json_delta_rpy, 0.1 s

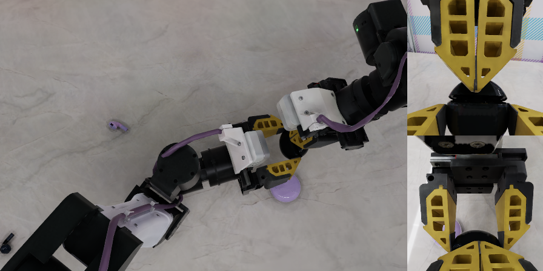R 362 -161 115, -13 62 -77, 98 19 -1, 0. L 359 -152 83, 18 -98 4, -98 -18 2, 49. Camera 180 -3 780, 28 -3 -96, -10 -100 0

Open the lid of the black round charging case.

{"right": {"position": {"x": 0.3, "y": -2.2, "z": 0.3}}, "left": {"grip": 0.07}}
